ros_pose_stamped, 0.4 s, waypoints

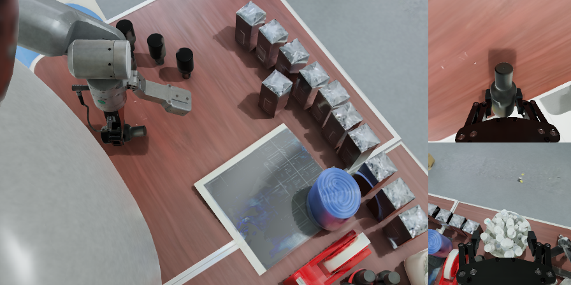R 467 -327 315, 79 23 -57, 27 -96 -2, 69. L 179 248 65, -7 1 -100, -51 -86 2, 32. Camera 125 -184 974, 20 32 -93, 85 -53 0
right_pose: {position: {x: 0.4669, y: -0.3275, z: 0.3146}, orientation: {x: -0.878, y: -0.117, z: -0.459, w: 0.071}}
right_gripper: {position: 0.0694}
left_pose: {position: {x: 0.1785, y: 0.2483, z: 0.0648}, orientation: {x: 0.963, y: -0.267, z: -0.033, w: 0.003}}
left_gripper: {position: 0.0323}

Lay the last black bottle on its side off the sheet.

left_pose: {position: {x: 0.1913, y: 0.2590, z: 0.0345}, orientation: {x: 0.956, y: -0.264, z: -0.125, w: -0.035}}
left_gripper: {position: 0.0000}
